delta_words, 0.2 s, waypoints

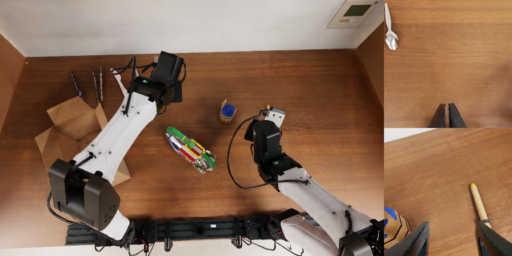R 247 665 288, 22 51 83, 95 6 -30, 40. L -83 604 372, -4 83 55, 100 1 5, 4. Camera 793, 0 93 36, 100 0 0

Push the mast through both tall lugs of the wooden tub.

R right 40 down 40 near 10 tipnear 3 ccw 8 tipright 3 close 1 L down 1 tipaway 0 open 1
